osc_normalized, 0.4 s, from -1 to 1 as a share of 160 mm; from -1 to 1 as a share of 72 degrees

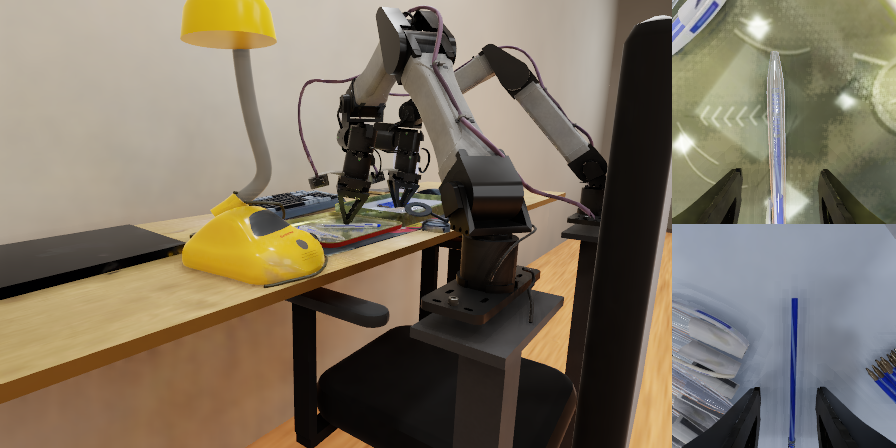R 435 -177 17, 6 13 -99, 75 -67 -4, 29. L 402 84 26, 14 12 -98, 67 -74 0, 42. Camera -182 794 198, 64 -74 -20, -76 -66 0

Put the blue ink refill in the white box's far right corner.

[0.003, 0.001, 0.001, 0.002, -0.004, -0.001, 0.32, 0.002, 0.000, -0.004, 0.000, 0.000, 0.000, 0.07]
